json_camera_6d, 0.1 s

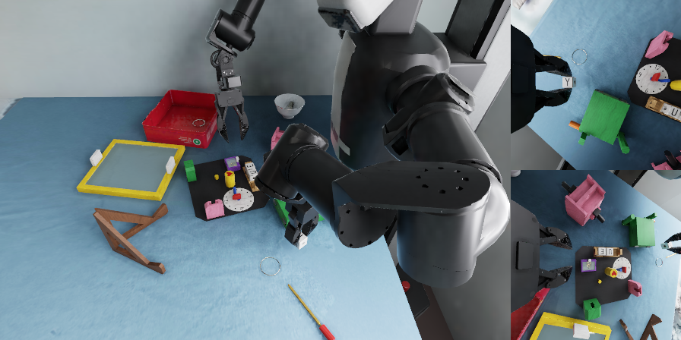R -70 -106 1073, 12 93 34, -95 20 -22, 44. L 110 170 792, -2 71 71, 77 -44 46, 28. Camera 724, 0 -73 -68
{"right": {"position": [-0.070, -0.106, 1.073], "rotation": [0.274, 0.299, -0.914, -0.954, 0.204, -0.220], "gripper": 0.044}, "left": {"position": [0.110, 0.170, 0.792], "rotation": [-0.635, -0.554, 0.538, 0.772, -0.438, 0.460], "gripper": 0.028}}

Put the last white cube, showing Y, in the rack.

{"right": {"position": [-0.070, -0.106, 1.073], "rotation": [0.275, 0.299, -0.914, -0.954, 0.203, -0.220], "gripper": 0.044}, "left": {"position": [0.073, 0.155, 0.804], "rotation": [-0.595, -0.562, 0.575, 0.804, -0.398, 0.442], "gripper": 0.000}}
